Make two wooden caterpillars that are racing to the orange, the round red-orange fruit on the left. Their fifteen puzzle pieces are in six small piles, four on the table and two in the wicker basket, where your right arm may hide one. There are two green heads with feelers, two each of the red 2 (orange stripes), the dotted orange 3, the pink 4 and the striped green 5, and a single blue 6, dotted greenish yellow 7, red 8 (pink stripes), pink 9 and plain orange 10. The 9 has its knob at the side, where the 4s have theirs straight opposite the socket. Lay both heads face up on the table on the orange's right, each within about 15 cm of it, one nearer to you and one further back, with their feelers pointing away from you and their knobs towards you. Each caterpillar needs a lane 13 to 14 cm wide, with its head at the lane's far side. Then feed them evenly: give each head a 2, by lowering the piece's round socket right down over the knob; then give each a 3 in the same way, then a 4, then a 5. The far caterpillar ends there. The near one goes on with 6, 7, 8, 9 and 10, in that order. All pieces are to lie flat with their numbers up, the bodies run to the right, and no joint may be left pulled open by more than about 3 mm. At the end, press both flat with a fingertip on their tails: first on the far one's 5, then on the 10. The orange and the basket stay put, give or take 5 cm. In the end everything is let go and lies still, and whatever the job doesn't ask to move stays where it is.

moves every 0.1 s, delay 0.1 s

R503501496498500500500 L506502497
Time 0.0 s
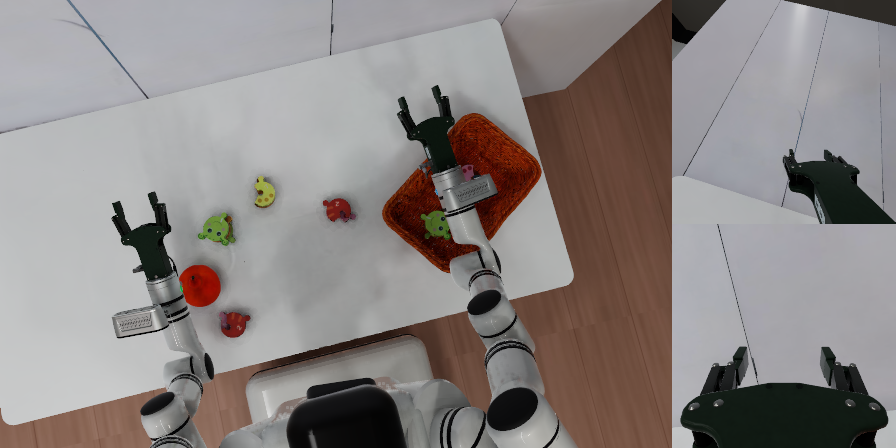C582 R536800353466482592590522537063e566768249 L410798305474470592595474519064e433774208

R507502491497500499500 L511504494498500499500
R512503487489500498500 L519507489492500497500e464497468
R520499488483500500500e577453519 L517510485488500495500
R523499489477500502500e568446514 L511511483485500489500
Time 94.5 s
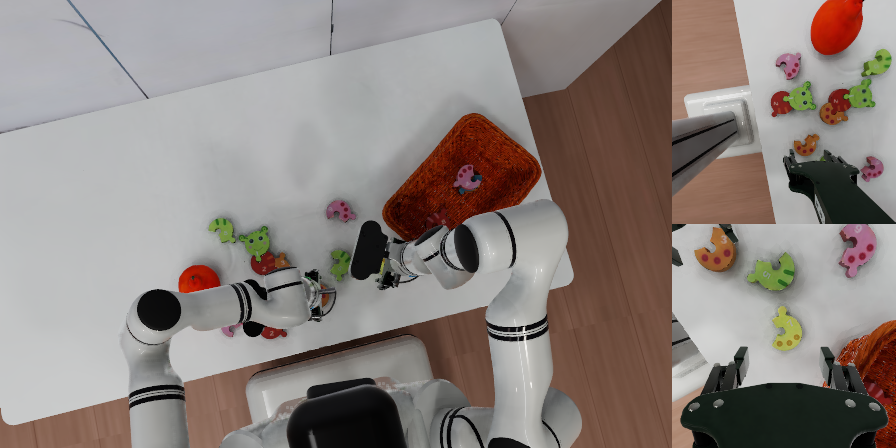C582 R520826280483599504527501596062e540693271 L491843262512599501494500600063e436733251

R520485518498498487500
R523485517498493487500
R521495510498496492500
R515501509499498496500
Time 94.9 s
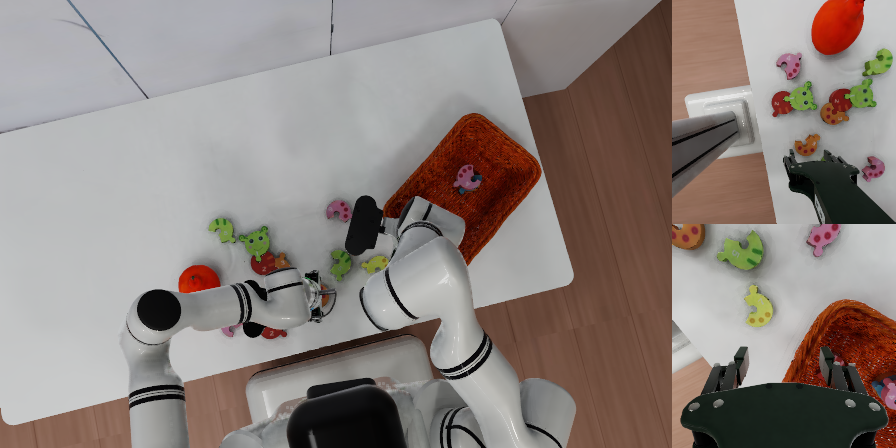C582 R530821287499600501525499597062e519692260 L491843262512599501494500600063e436733251

R508502503
R504501501
R501500500
hold
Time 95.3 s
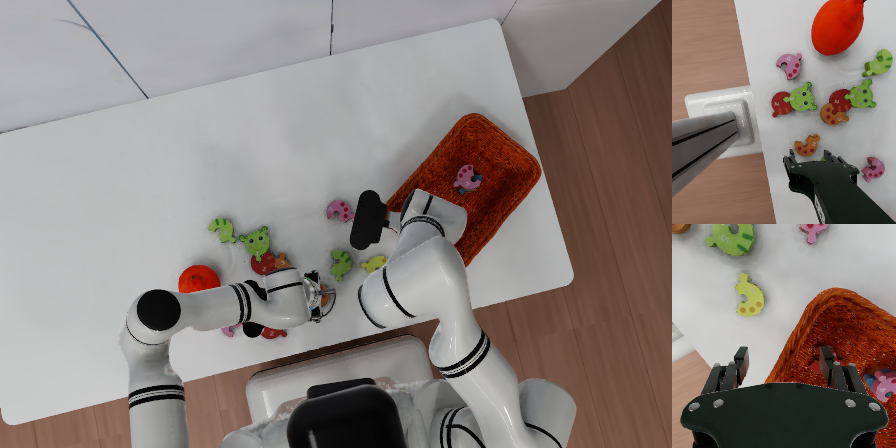C582 R532821288500600500526500597062e519693261 L490843262512599501494500600063e436733251

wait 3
L500506500
L499513499
L501516498
L503517498
L504514500
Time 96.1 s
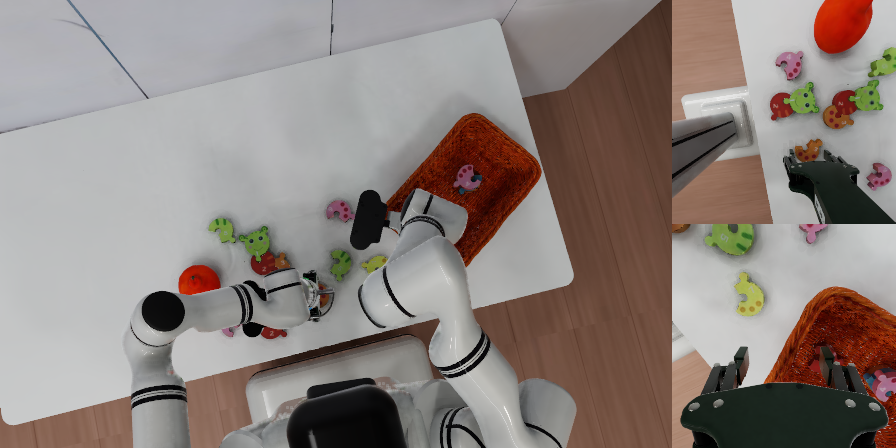C582 R532821288501600500526500597062e519693261 L490849263512599501494499600063e437736250

L503510500
L503505500499500500494
L502502498499500500494
L502500498500500500477
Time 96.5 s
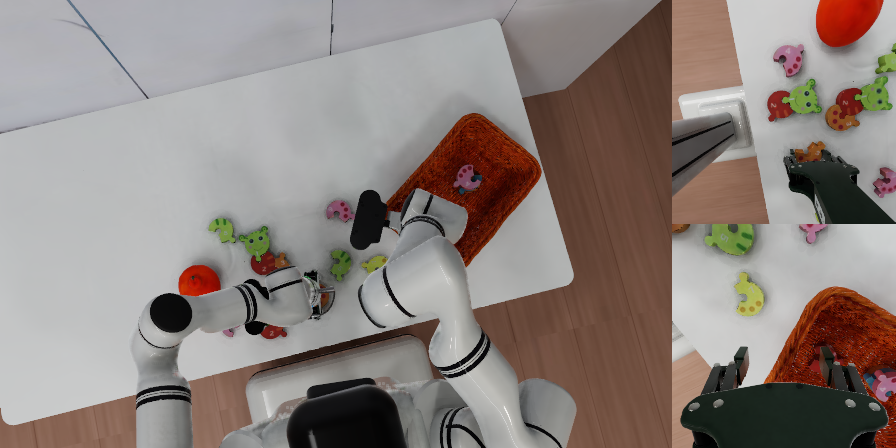C582 R532821288501600500526500597062e519693261 L490852263512599501494500600058e438739249

L502500499500500500480
L501500500500500500488
L501500500500500500489
L501500500500500500489
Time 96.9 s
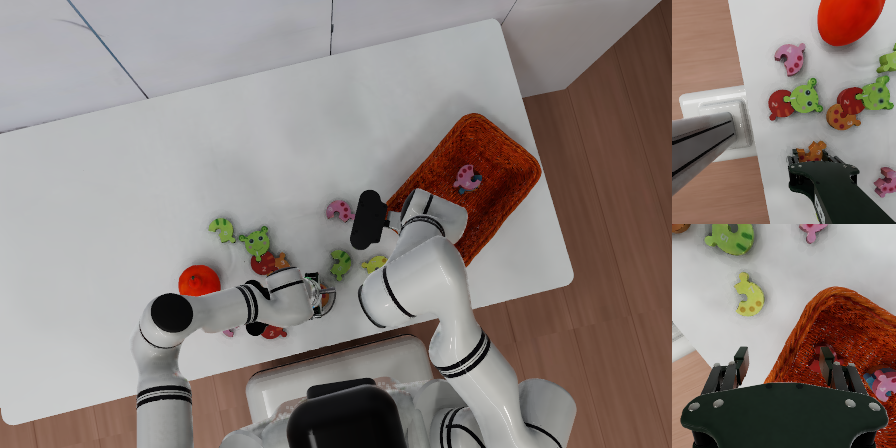C582 R532821288501600500526500597062e519693261 L490852263512599501494500600050e439738249

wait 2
L500494500
L500487500
L494483496500506500490
L489481491500511501490
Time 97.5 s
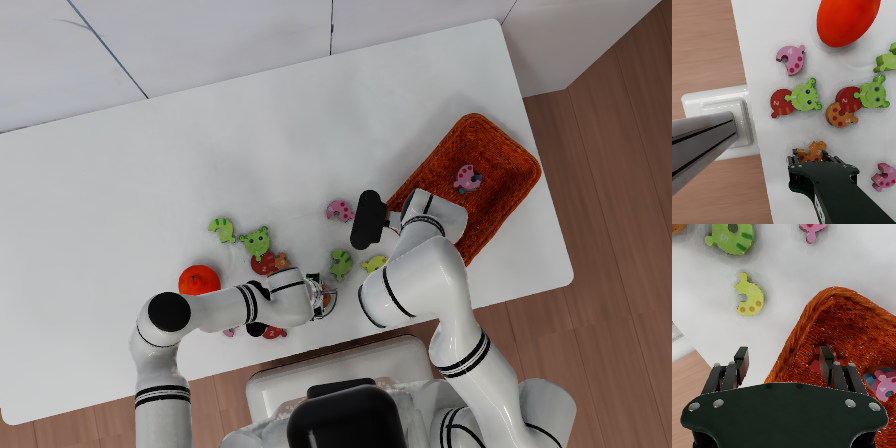C582 R532821288501600500526500597062e519693261 L491848261512599500498500600050e437736250

L484486486501520501490
L482492484501528501490
L481495483500530501490
L483496482500530500490
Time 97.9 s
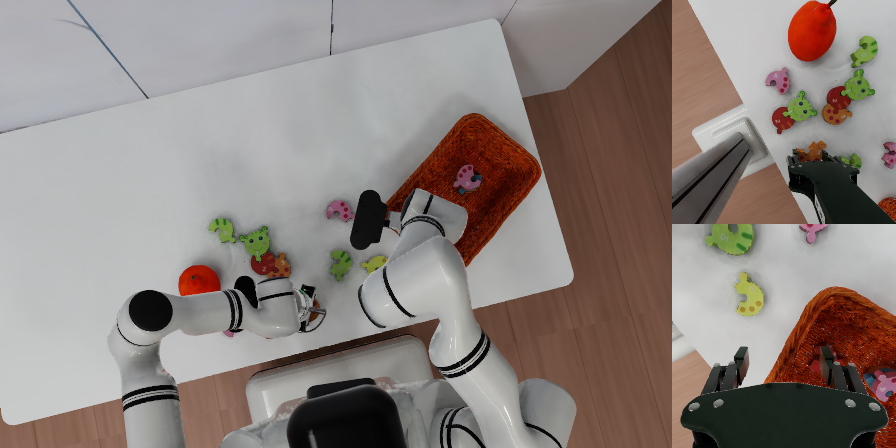C582 R532821288501600500526500597062e519693261 L484843254510599496536500593050e432731251

L483498481499530499490
L483499481499530499490
L484504482500524499490
L485508483500520499490
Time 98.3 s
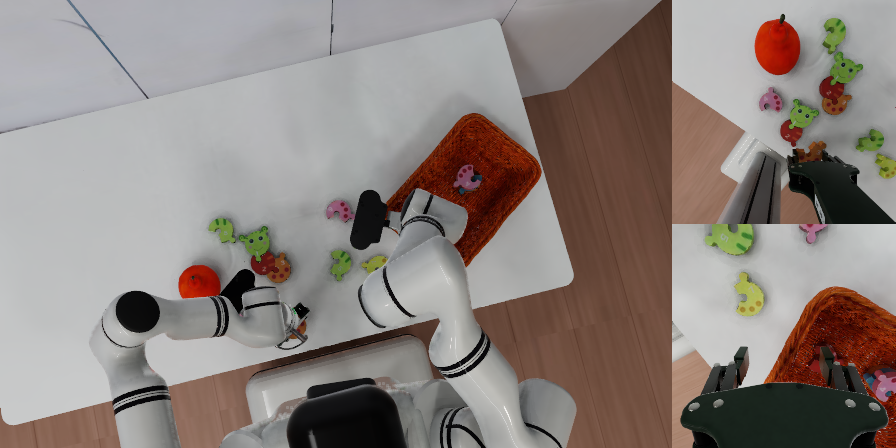C582 R532821288501600500526500597062e519693261 L477844245508599491572500569050e428729250

L490511490500511499490
L496512496500503500490
L500508499
L502503499
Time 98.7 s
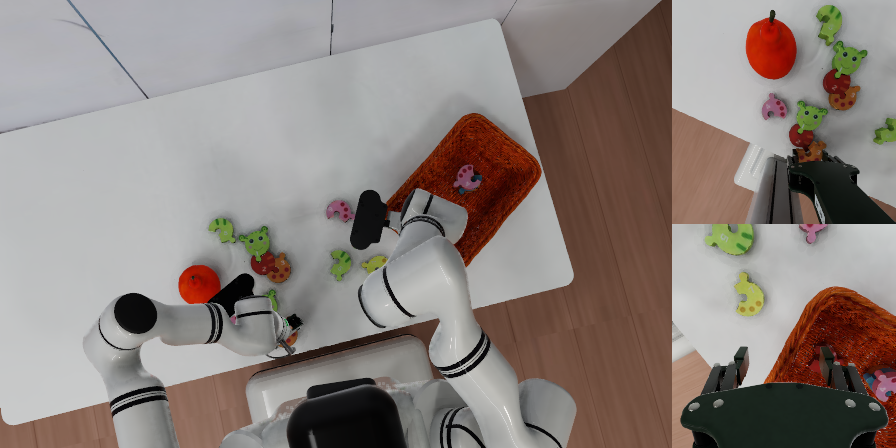C582 R532821288501600500526500597062e519693261 L474848243507599490579500561050e427731249

hold
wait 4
L500501499
L500502500
hold
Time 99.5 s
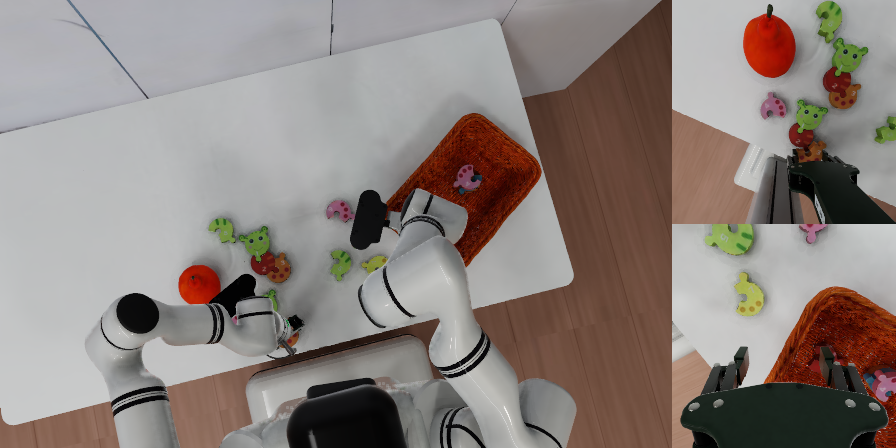C582 R532821288501600500526500597062e519693261 L474848243507599490579500561050e428731249

L500501499
L500501499
L500502499
hold
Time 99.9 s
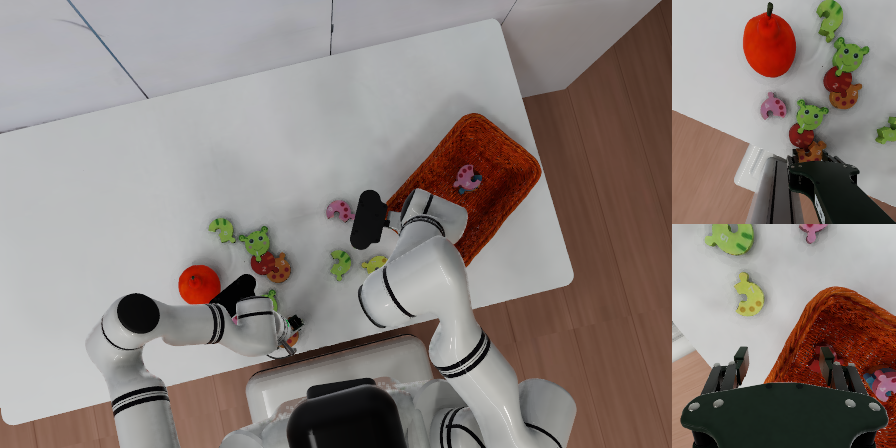C582 R532821288501600500526500597062e519693261 L475849242508599490579500561050e428732249

L500502500
hold
L500502500
hold
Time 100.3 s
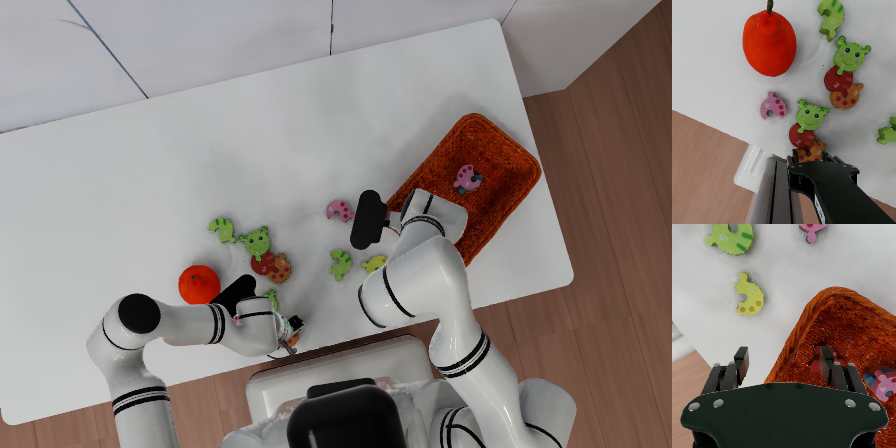C582 R532821288501600500526500597062e519693261 L475849242508599490579500561050e428732249

hold
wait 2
L499502500
L499503500500502500490
L500504500
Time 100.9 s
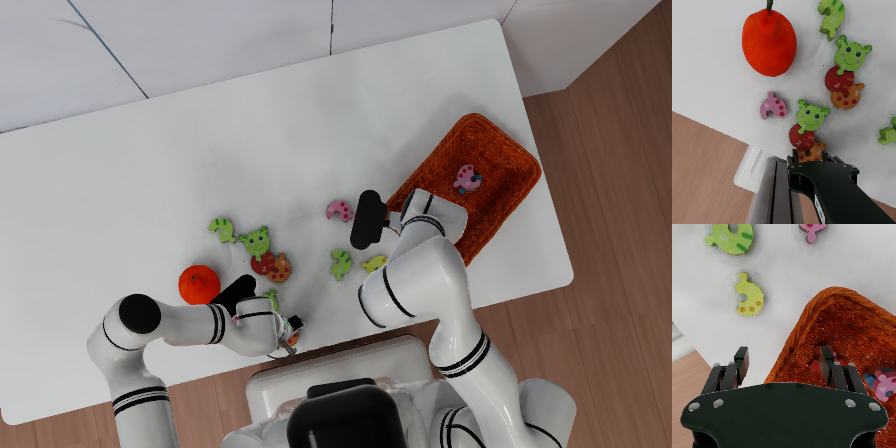C582 R532821288501600500526500597062e519693261 L474850242507599490580500560050e428733249

L501504499
L501503498
L500503499
L500502500500500500514
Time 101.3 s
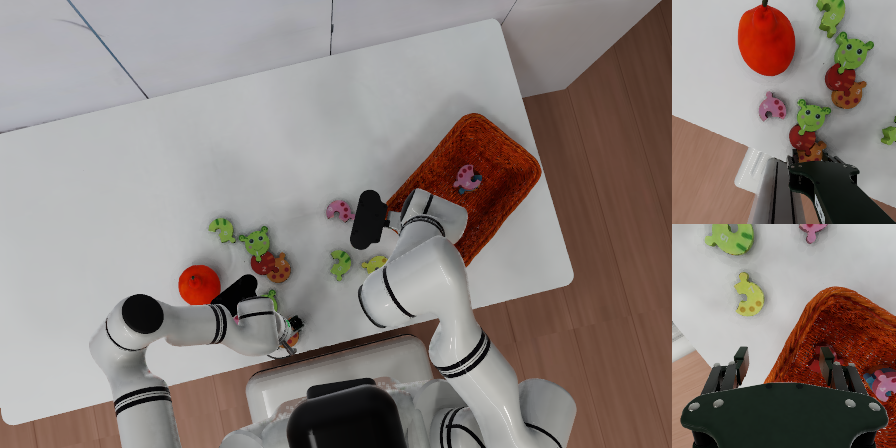C582 R532821288501600500526500597062e519693261 L474852242507599490580500560050e428734249

L500501500500500500505
hold
hold
hold
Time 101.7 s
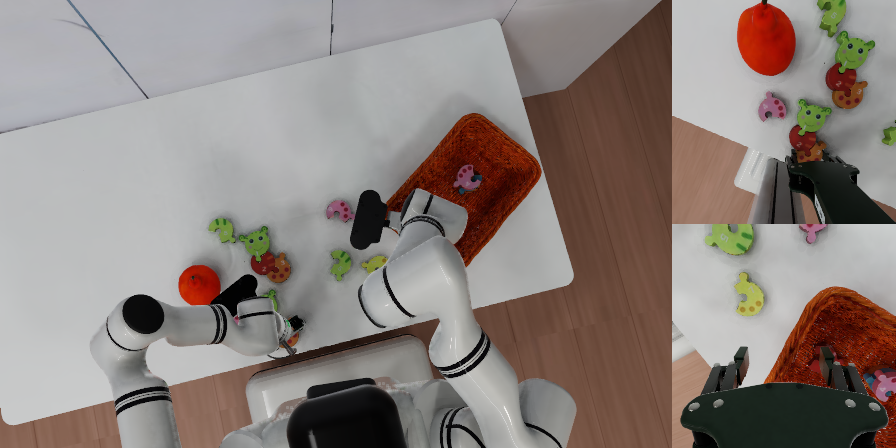C582 R532821288501600500526500597062e519693261 L474852242507599490580500560055e428734249

hold
L500498501
L500497501
L500495501
L499493502
L499491502
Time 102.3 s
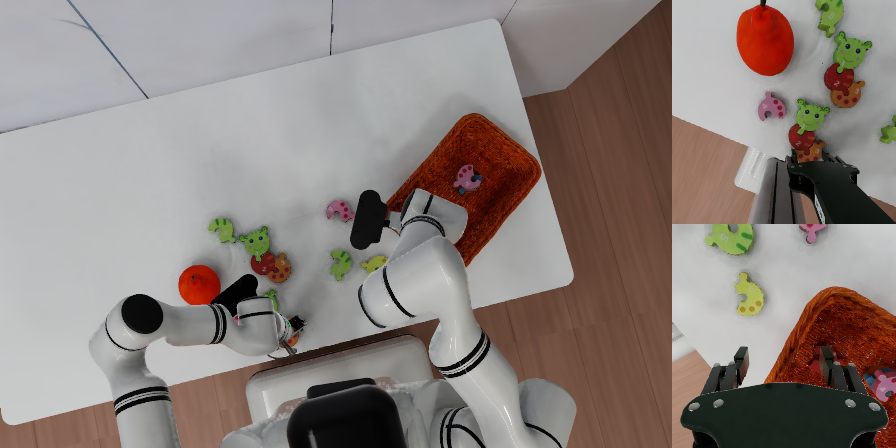C582 R532821288501600500526500597062e519693261 L475850242508599490580500559055e428732249

L498490502
L497486502500501501500
L496482503500503501500
L492485502500516502500
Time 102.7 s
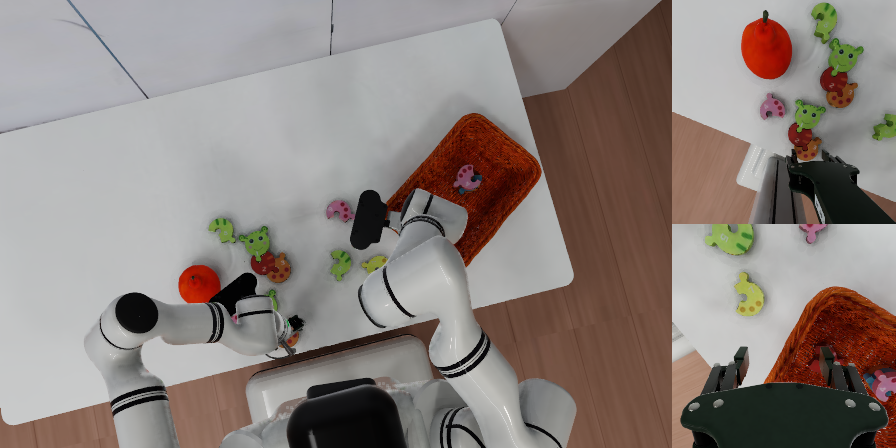C582 R532821288501600500526500597062e519693261 L474845243507599489582500557055e428729250

L486490501500526503500
L486493501500531503508
L487495503499534503508
L489496503498535502506
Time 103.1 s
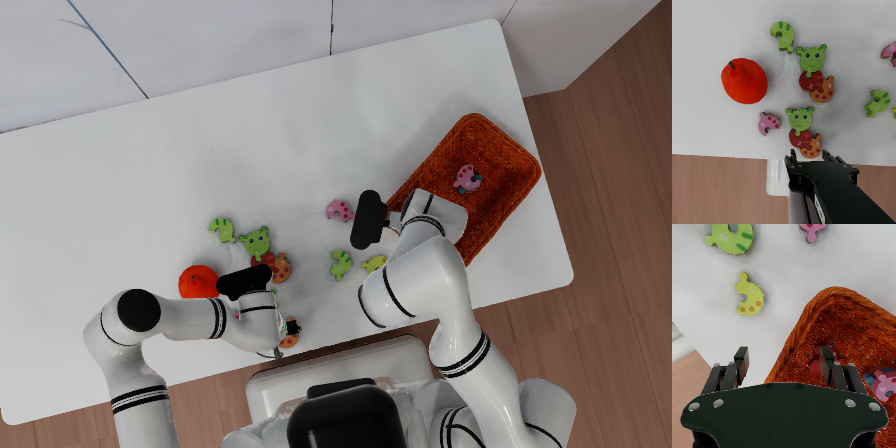C582 R532821288501600500526500597062e519693261 L469842243498599488599503513062e430724252

L489497501497535502500
L488498501497535501500
L489498502497535500500
L489498502497534500500
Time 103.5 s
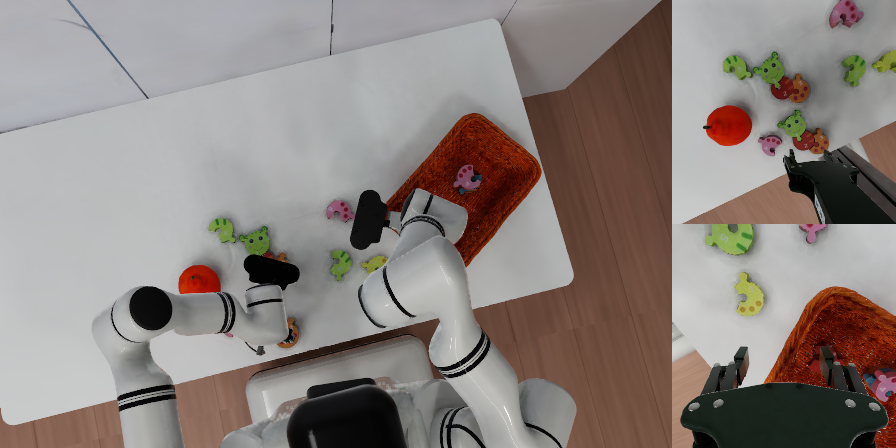C582 R532821288501600500526500597062e519693261 L465841244491599487591503458063e433723253

L489498502497534500500
L489499502497535499500
L489499502498535498500
L489498503498534498500
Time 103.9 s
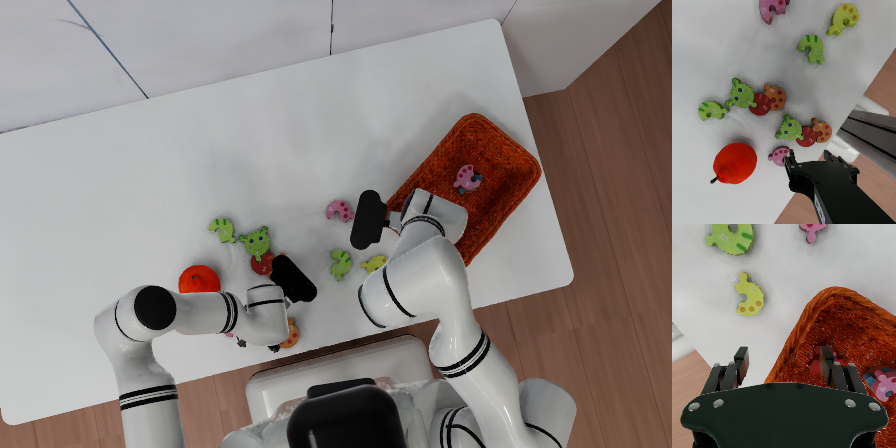C582 R532821288501600500526500597062e519693261 L460841245486598489556498417063e434722253

L489498504499535498500
L489499504500535497500
L490499504499535497500
L490499505500535497500
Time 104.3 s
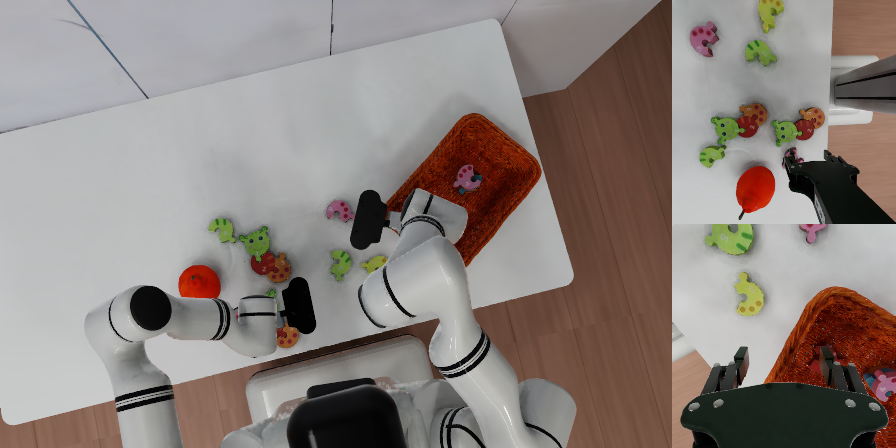C582 R532821288501600500526500597062e519693261 L456841245485599494504495400063e432719253

L490499505502535497500
L489499505502536497500
L490499506502536498500
L489500506503531499500
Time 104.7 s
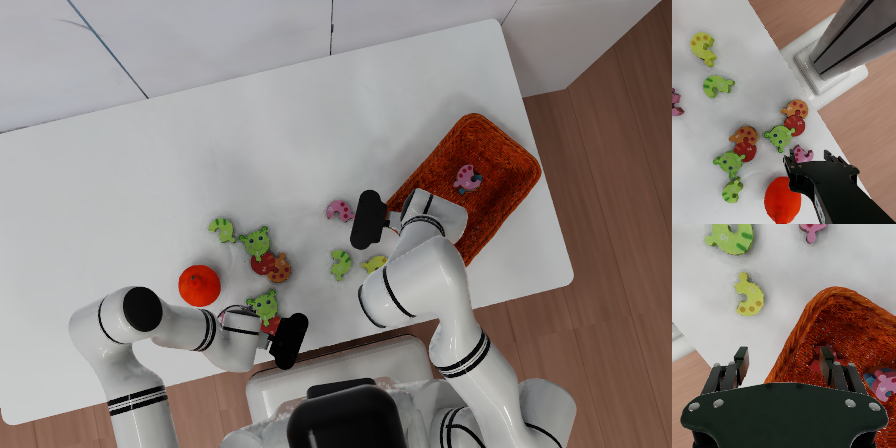C582 R532821288501600500526500597062e519693261 L451841247488599503451497413063e429716252

L488502505503528499500
L489505504502518499500
L492507504501508499500
L496504502
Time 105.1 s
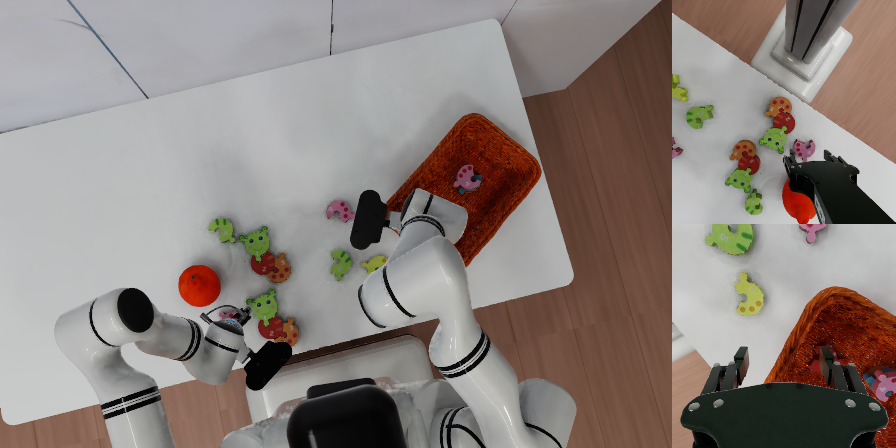C582 R532821288501600500526500597062e519693261 L447843248492599509428500430063e427716251

hold
hold
hold
L500506499
L500512498
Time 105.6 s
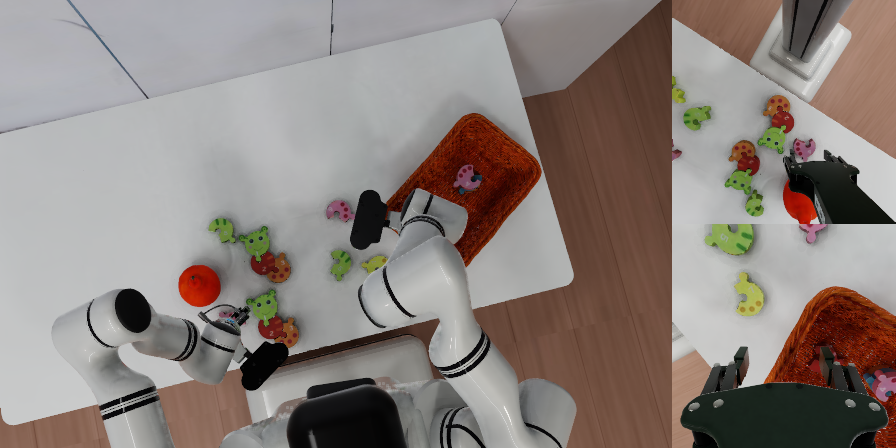C582 R532821288501600500526500597062e519693261 L447844249492599509428501431063e426717251

L500516497
L501517498
L501514500
L501511502
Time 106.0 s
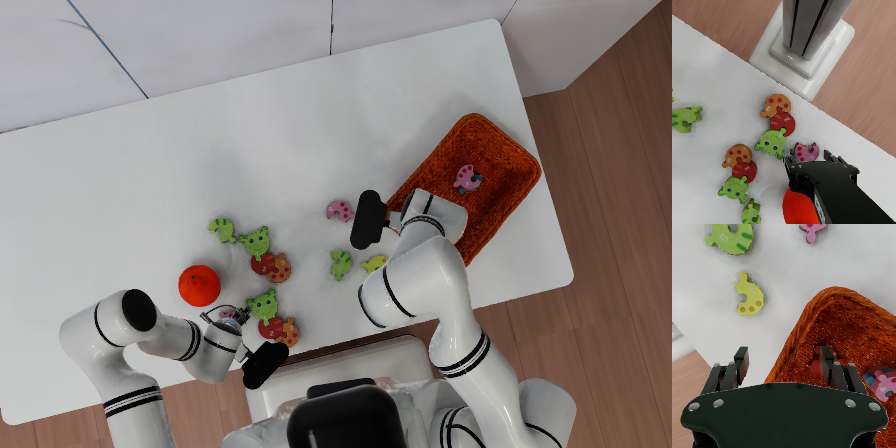C582 R532821288501600500526500597062e519693261 L446850249492599509428500430063e427722251

L500506501500500500494
L500502499499500500494
L500500499499500500477
L500500500500500500480
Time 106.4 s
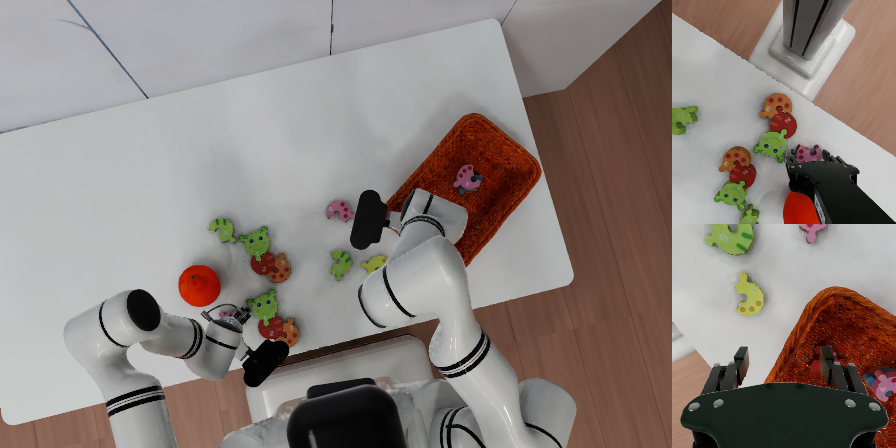C582 R532821288501600500526500597062e519693261 L446852249492599508428500430050e427723251

L500500500500500500488
L500500500500500500489
L500500500500500500489
hold
L500492500
L500485500
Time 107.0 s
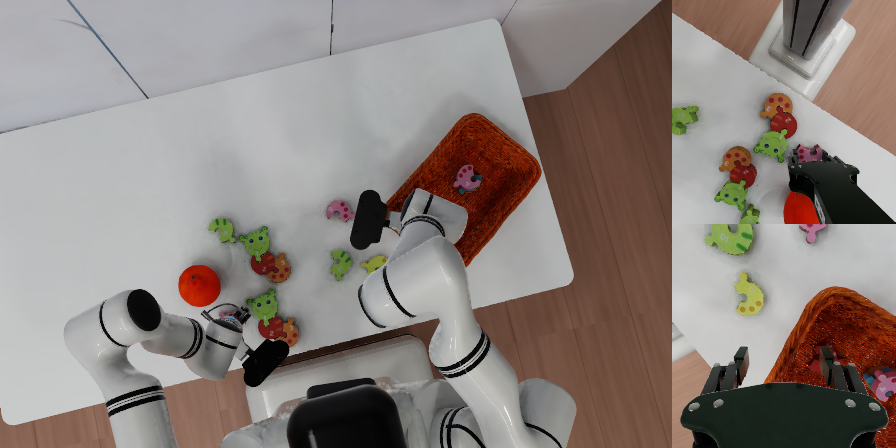C582 R532821288501600500526500597062e519693261 L447851248492599508428500431050e428721251

L506483512501505501490
L513483523500510501490
L520488528499521499490
L523492530499529498490
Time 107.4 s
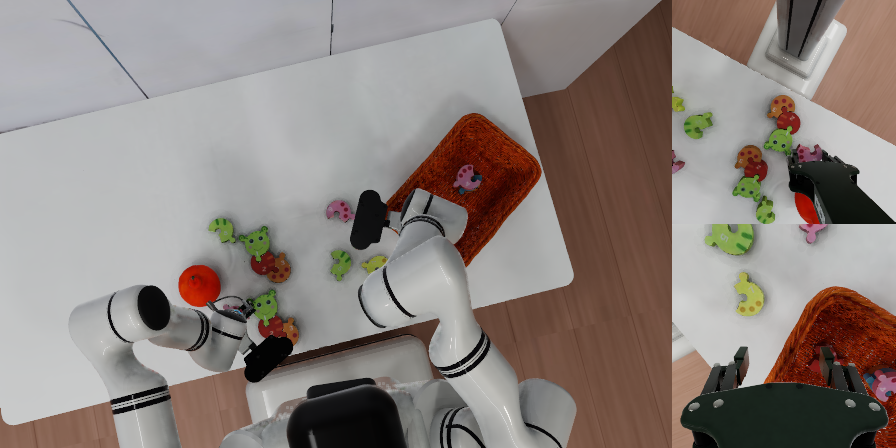C582 R532821288501600500526500597062e519693261 L451845255493599508416499445050e436714253

L524495529500532499490
L527496530501532499490
L526497528500533499490
L526498527501529498490
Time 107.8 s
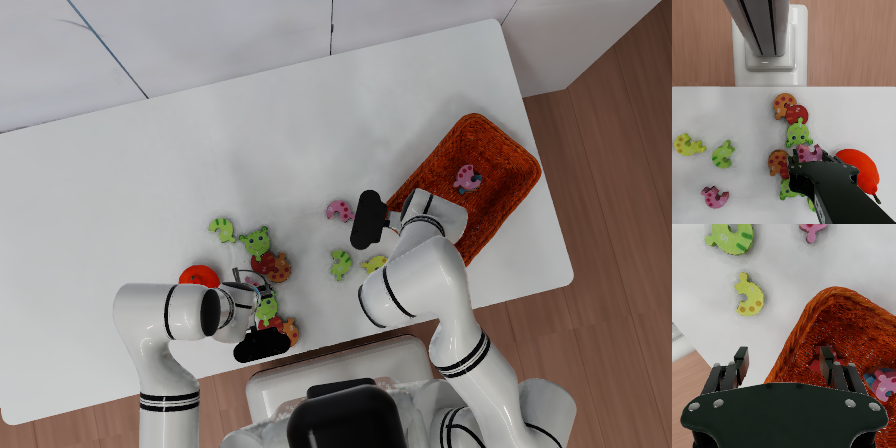C582 R532821288501600500526500597062e519693261 L460843267498599510400499493050e448709255

L515499517500517499490e485507501
L509500517500517500490
L515501523501528500490
L518504528501524500490
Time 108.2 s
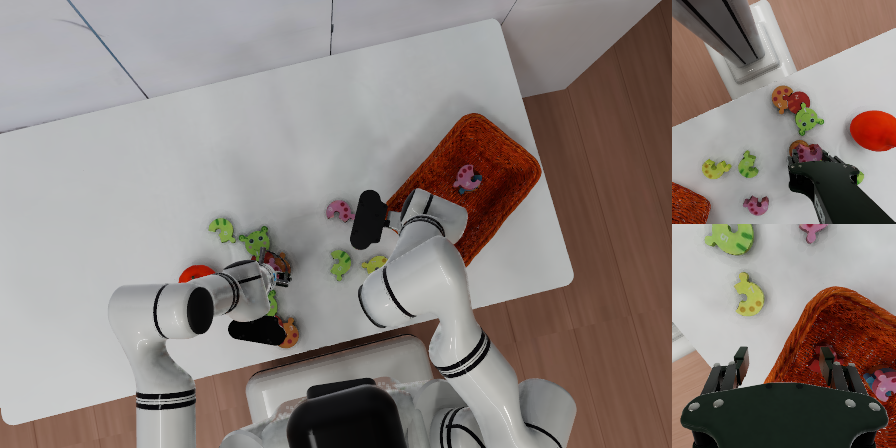C582 R532821288501600500526500597062e519693261 L469842277505599511405501532050e445713255

L516508526500519501490
L512514513499510500490
L505518503
L502511498
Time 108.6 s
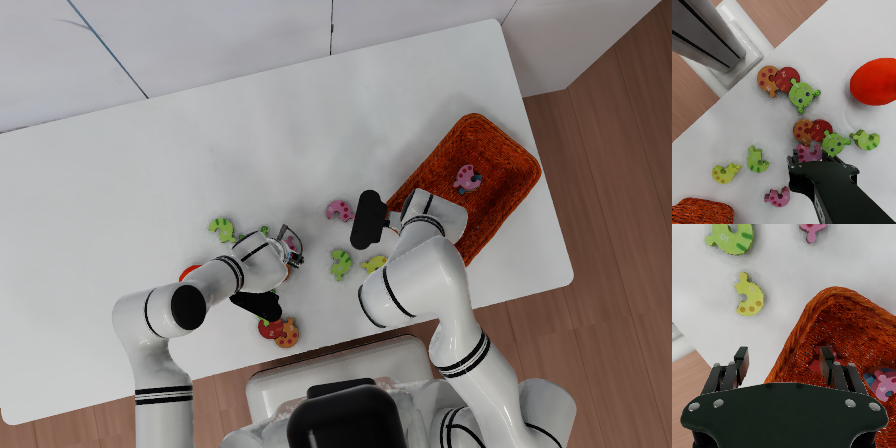C582 R532821288501600500526500597062e519693261 L474847285506599511412500548050e443721254

L502504497
hold
hold
hold
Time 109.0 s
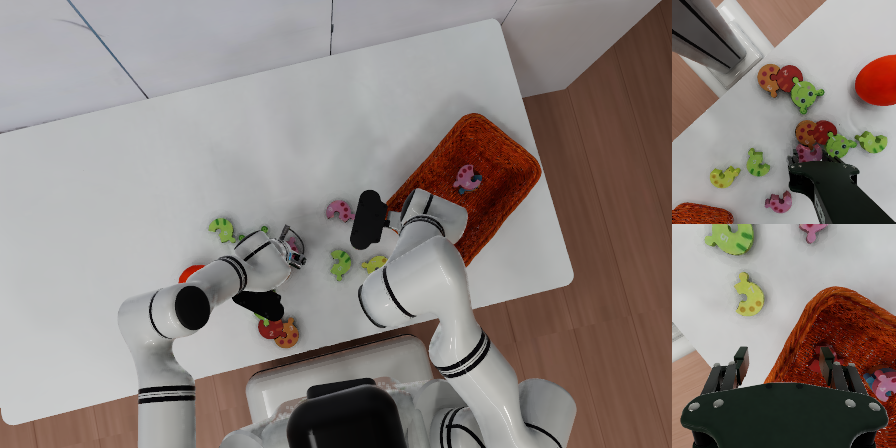C582 R532821288501600500526500597062e519693261 L475848285506599511412500548050e444724254

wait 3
L500501499
L500502499
hold
L500501501
L500501501
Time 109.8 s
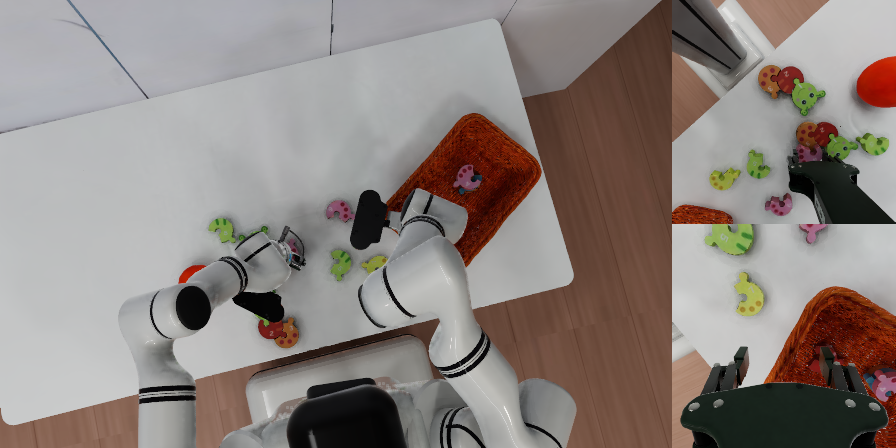C582 R532821288501600500526500597062e519693261 L474848284506599510412500547050e444724254

L500502501
L500502501
L500502500
L500503499
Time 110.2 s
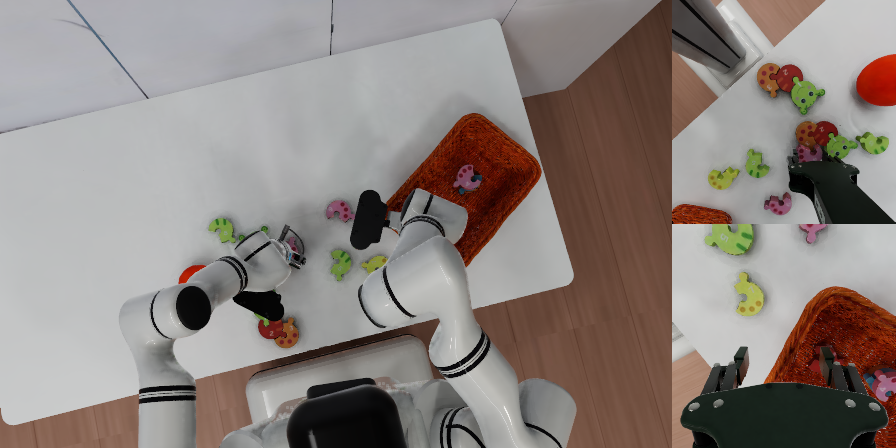C582 R532821288501600500526500597062e519693261 L475849285506599511412500548050e444725254

L500503498
L500503498
hold
hold
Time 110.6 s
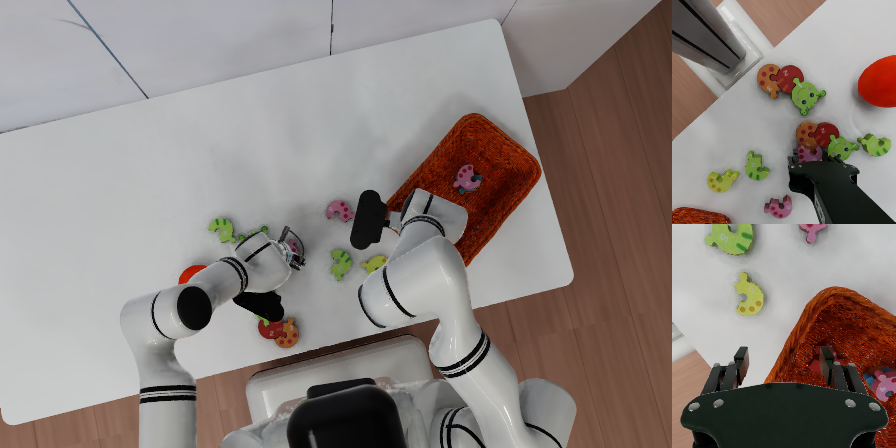C582 R532821288501600500526500597062e519693261 L474850284506599510412500548050e444725254

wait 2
L500501500
L500503500
L500504500
L500504499
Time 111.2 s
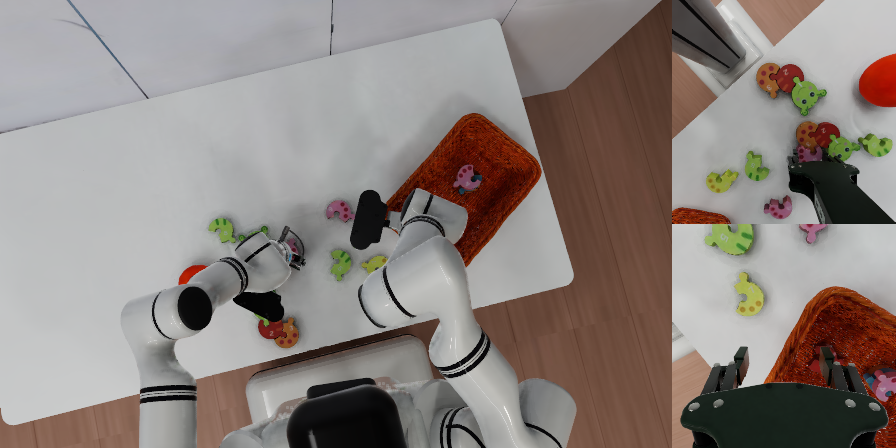C582 R532821288501600500526500597062e519693261 L474850284506599511412500548050e444726254

L500504499
L500503500
L500502500500500500514
L500501499500500500506
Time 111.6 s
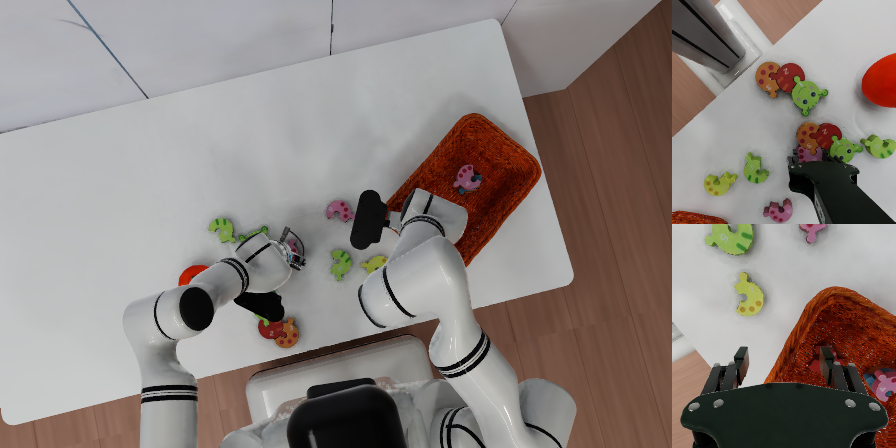C582 R532821288501600500526500597062e519693261 L474852284506599511412500548052e444727253

hold
hold
hold
hold
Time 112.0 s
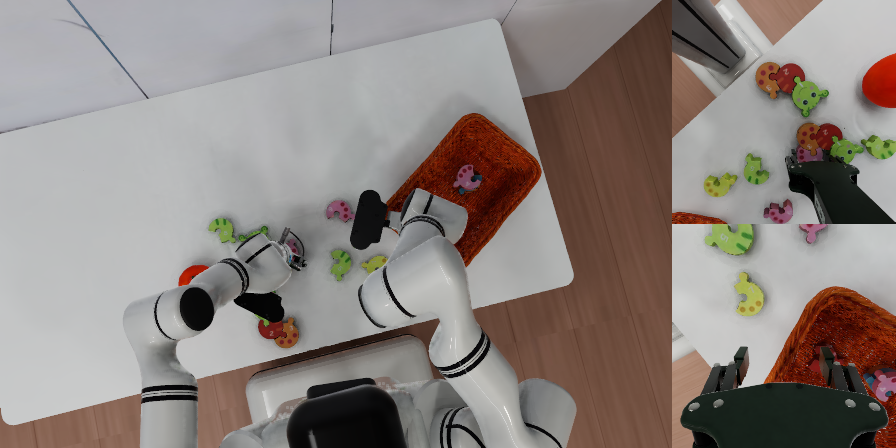C582 R532821288501600500526500597062e520694262 L474852284506599511412500548055e444727253

R505501505500499500500 L500498501
R511503510501498500500 L500497502
R521505519502491497500 L499494502
R528506526503485494500 L499493501
R531507528504480492500 L499490502
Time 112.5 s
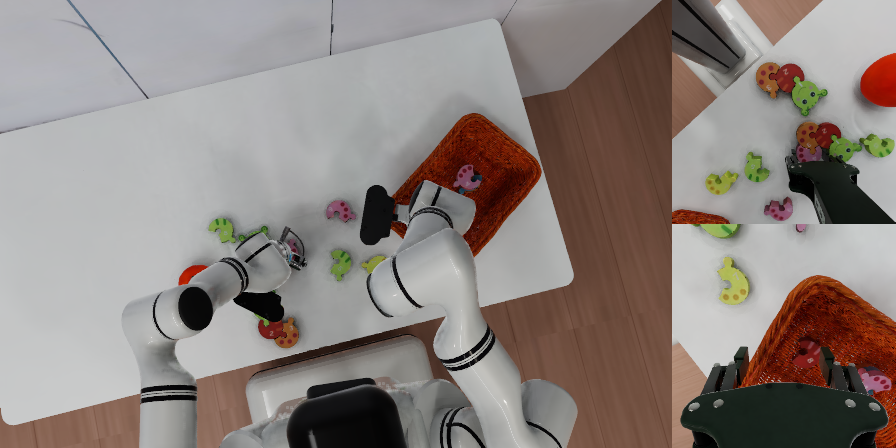C582 R539822295504600503512496599062e522696265 L474850284506599511412500548055e444726254

R532509527504476490500 L500488502
R532509528504475489500 L496479500498500501500
R532508528503475488500 L493471497497500502500
R532509527501475487500 L482471489495499504500
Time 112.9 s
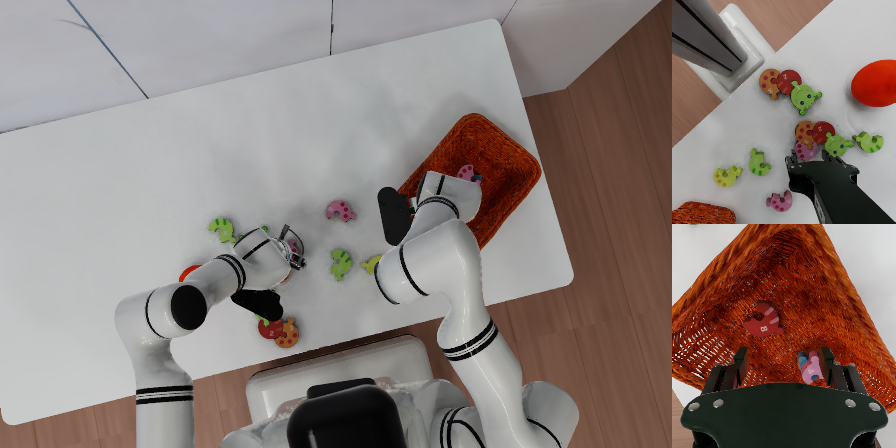C582 R552825307517598512474492596062e525702268 L473842283505600508413500548055e442720254

R531510527501475487500 L474475480492499505500
R530512526500479489500 L477489485494500503508
R531513525500483490500 L486501493498499501508
R523514517500491494500 L494503495499499500505
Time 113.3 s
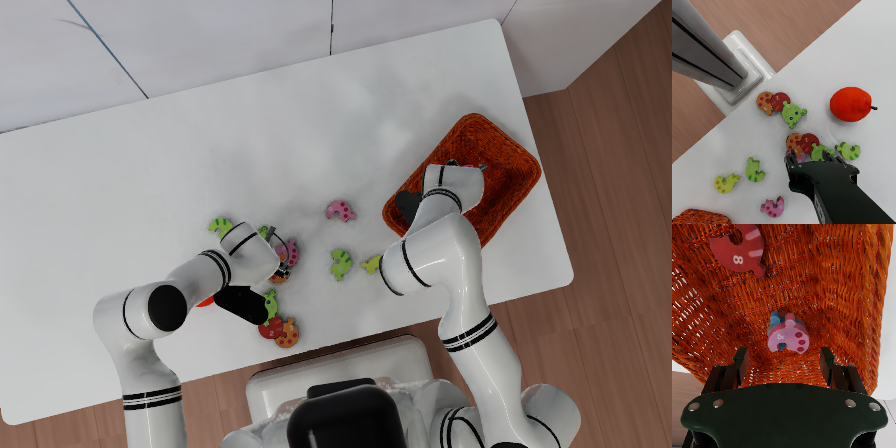C582 R565829320528594521444498583062e527709271 L465837277500600500412500548062e438714254

R515514509499497498500
R507508503
R504503499
hold
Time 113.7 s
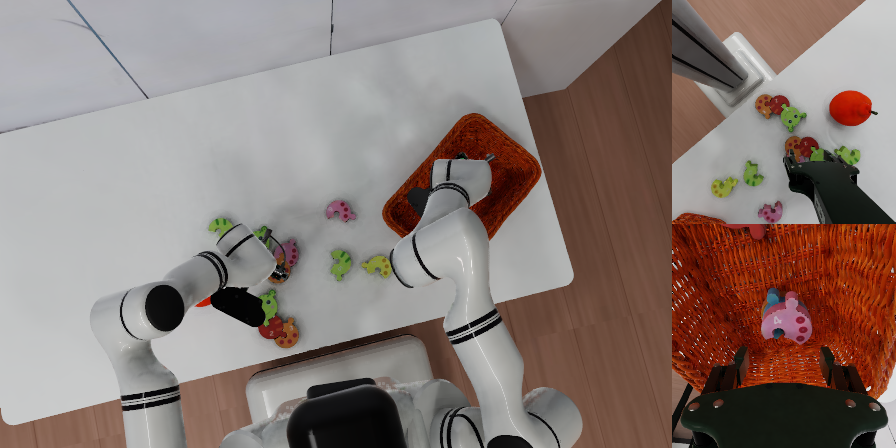C582 R568833322529593521442500581062e530715273 L465837277500600500412500548063e437714254

hold
R502506499
R504511498
R504514498
R502514500
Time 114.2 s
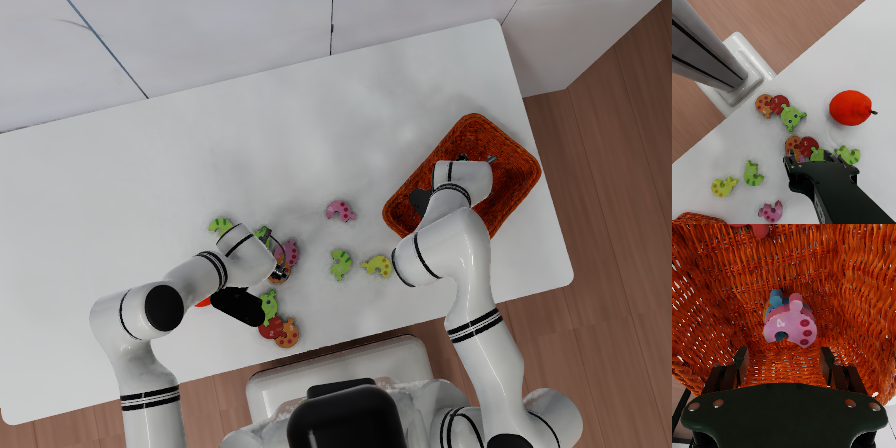C582 R569836322529593521442500581062e531717273 L465837277500600500412500548063e437714254

R502512501
R502511500
R501509501
R500507501
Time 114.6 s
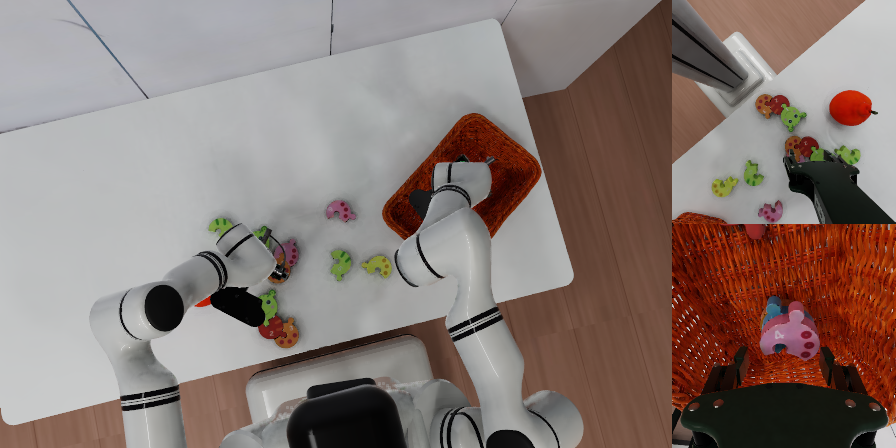C582 R570840323529593521442500581062e532721273 L465837277500600500412500548063e437714254

R500504500500500500494
R500502499500500500494
R500501500500500500477
R500501499500500500480
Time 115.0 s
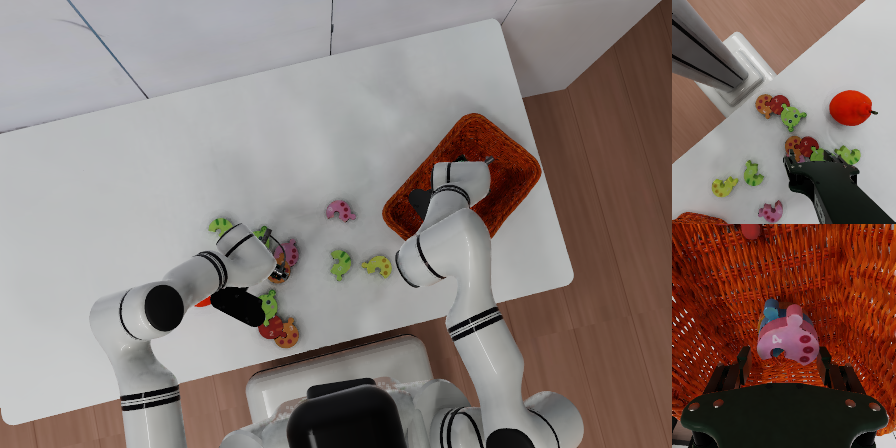C582 R570841323529593521442500581049e532722273 L465837277500600500412500548063e437714254

R500501499500500500489
R500501499500500500489
R500501499500500500489
hold
R500493499
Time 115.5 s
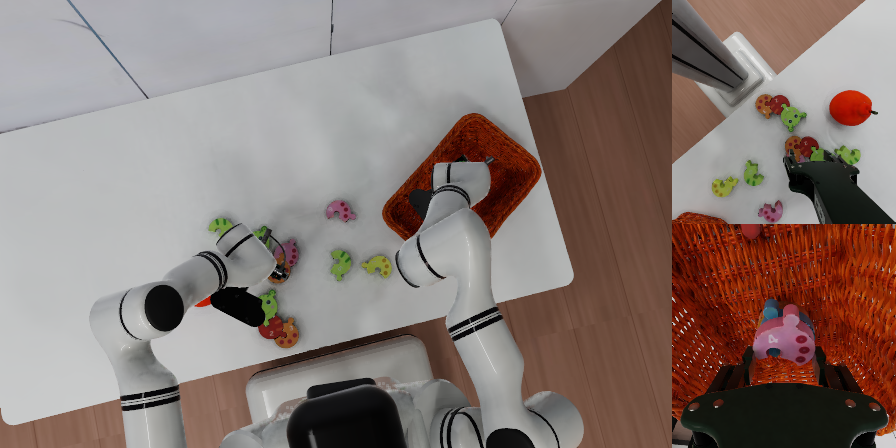C582 R570841323529593521442499581049e532721273 L465837277500600500412500548063e437714254

R500486499
R493471497500503501490
R485461492501506502490
R474464483502513504490
